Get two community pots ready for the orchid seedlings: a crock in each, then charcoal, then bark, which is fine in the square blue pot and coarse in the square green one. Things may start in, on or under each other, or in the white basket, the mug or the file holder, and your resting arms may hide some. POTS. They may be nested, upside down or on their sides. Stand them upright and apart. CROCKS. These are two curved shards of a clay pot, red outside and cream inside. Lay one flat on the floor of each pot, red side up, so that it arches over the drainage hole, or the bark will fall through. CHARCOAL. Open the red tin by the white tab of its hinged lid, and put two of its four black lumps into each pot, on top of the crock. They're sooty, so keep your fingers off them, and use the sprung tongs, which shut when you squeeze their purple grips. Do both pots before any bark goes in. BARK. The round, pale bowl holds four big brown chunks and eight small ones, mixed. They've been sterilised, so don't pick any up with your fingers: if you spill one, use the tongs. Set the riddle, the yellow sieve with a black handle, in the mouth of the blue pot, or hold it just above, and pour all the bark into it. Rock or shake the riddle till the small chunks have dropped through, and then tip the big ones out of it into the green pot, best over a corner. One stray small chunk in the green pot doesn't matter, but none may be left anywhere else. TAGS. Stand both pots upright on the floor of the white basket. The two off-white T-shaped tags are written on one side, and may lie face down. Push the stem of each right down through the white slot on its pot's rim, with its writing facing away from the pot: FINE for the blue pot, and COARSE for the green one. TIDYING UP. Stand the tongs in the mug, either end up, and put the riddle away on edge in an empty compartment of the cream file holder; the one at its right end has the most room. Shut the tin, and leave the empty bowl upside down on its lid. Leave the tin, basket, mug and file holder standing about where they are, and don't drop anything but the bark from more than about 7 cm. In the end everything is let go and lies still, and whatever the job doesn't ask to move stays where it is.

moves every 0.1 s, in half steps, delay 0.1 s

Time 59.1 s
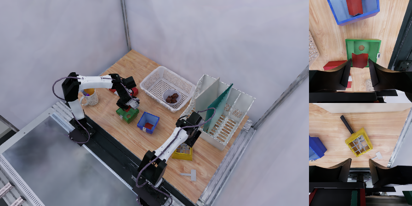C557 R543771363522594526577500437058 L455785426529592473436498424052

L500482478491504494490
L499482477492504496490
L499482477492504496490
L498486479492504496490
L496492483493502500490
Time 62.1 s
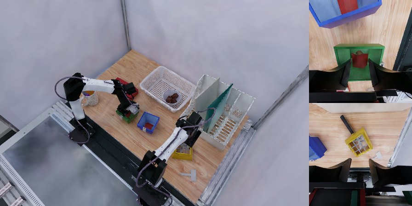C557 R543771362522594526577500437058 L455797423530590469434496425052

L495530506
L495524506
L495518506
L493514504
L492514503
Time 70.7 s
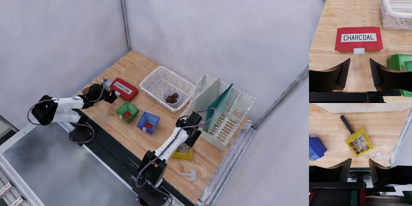C557 R543771362522594526577500437058 L426790460554545571579501439062

L495504503503494498500
L498500504
L501496502
hold
hold
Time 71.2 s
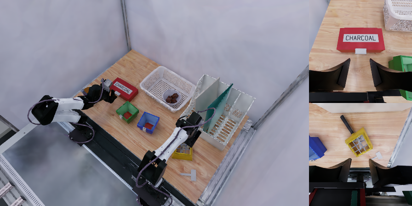C557 R543771362522594526577500437058 L425790461552543574581501442062

L502502496
hold
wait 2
L507512507
L514522517
L514520517
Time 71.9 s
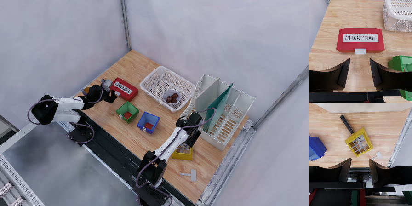C557 R543771362522594526577500437058 L426791461552543574581501442062

L515520519
L516504520505502494500
L520496525507502493500
L515500522505502494500
L513498520505502494500
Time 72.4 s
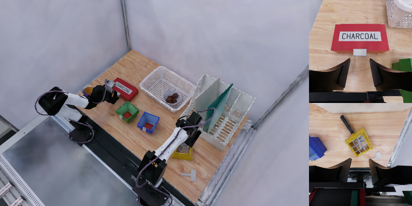C557 R543771362522594526577500437058 L428797463551547572581501442062

L513494520505502494500
L513498520504502495500
L513500520505502497500
L513498520505502497500
L512492518505502494500
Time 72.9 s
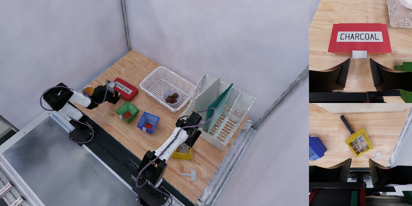C557 R543771362522594526577500437058 L429800465551547572581501442062

L511484517505502494500
L510482515505502494500
L506486513505502497500
L506488513
L505488511
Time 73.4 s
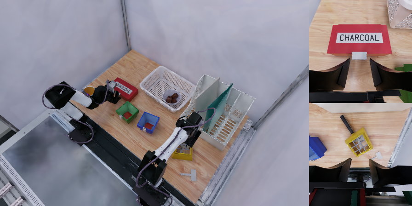C557 R543771362522594526577500437058 L430800466552545573581501442062

L506490508
L506490508
L507490507
L507490507
L506492505
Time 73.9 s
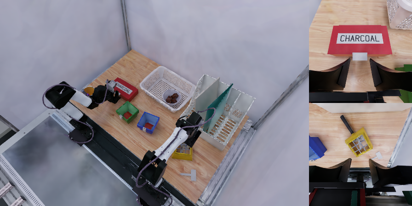C557 R543771362522594526577500437058 L430800466552544573581501442062

L503494505
hold
hold
hold
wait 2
L499502498500500500460
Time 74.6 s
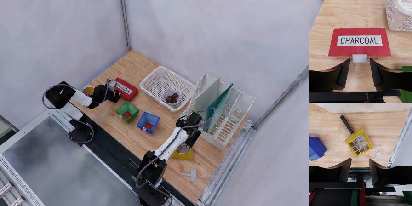C557 R543771362522594526577500437058 L430798467553543573581501441062

L499502498500500500460
L499502498500500500460
L499502498499500498460
L499502498499500498460
L499502498499500498460
